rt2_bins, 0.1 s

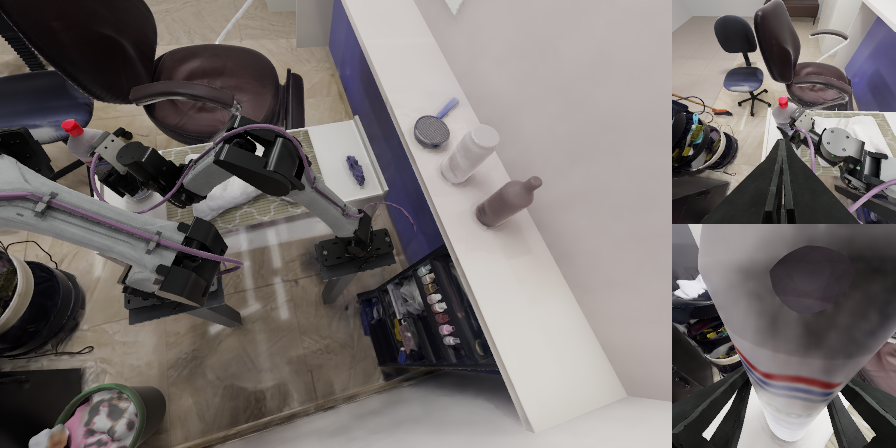R 302 321 128, 59 76 -26, 79 -61 1, 67. L 176 317 360, 81 7 -58, 9 -100 0, 0. Camera -209 -23 780, 35 -21 -91, -25 -96 13

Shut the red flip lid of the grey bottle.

0 128 128 126 128 128 128 180 128 128 128 128 128 128 255
